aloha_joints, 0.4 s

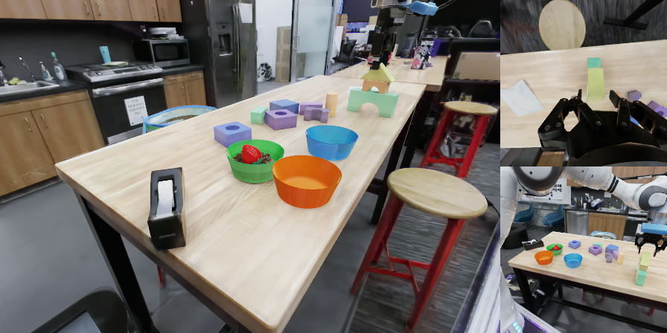R joints -25 27 -23 -86 12 112 -55, 503 -471 154, 0 0 -100, -7 100 0, 68. Camera 153 425 266, 65 -58 -49, -68 -74 -1
[-0.441, 0.472, -0.396, -1.502, 0.213, 1.957, -0.955, 0.77]

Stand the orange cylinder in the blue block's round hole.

[-0.441, 0.472, -0.396, -1.501, 0.213, 1.949, -0.954, 0.76]
